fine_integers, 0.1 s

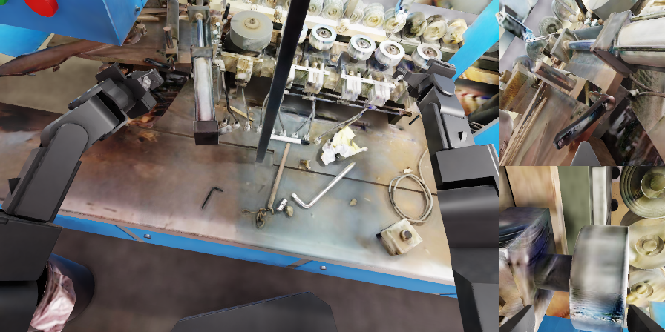R 725 -589 240, 86 -46 -22, 18 -12 98, 56. L 690 182 320, 83 -50 -26, -50 -45 -74, 0. Camera 230 88 766, 42 -16 -89, -18 -98 9
72543,-58878,24030,16024,9415,7849,5553,69033,18203,31965,-17813,15239,-17714,0

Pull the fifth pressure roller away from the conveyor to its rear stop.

72813,-58698,24697,15889,9555,7840,5664,69034,18223,31962,-17811,15239,-17708,0
